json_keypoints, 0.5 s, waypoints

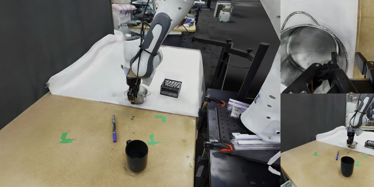R 567 -103 40, 0 0 -100, -1 100 0, 39. Camera 324 585 622, 23 -77 -59, -96 -29 0
{"arm": {"points": [567.0, -103.4, 160.3, 566.8, -132.8, 40.2, 566.3, -73.3, 40.4]}}

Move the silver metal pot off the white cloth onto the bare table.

{"arm": {"points": [566.5, -104.1, 160.4, 566.2, -113.7, 40.4, 566.0, -93.7, 40.5]}}
